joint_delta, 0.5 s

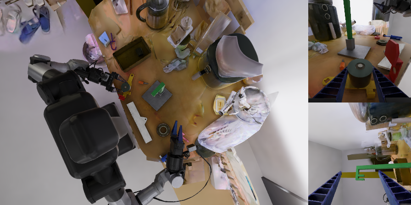R joints 2 -43 4 -99 -153 54 -100, 378 -160 293, 57 79 20, -2 26 -96, 88. L joints 28 45 -26 -89 -8 -52 67, 201 178 72, 68 -73 -7, -73 -68 0, 56. Camera 281 -58 1347, 3 5 -100, 90 -44 1

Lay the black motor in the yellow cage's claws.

R500500500500500500500501 L516478486492488505523459
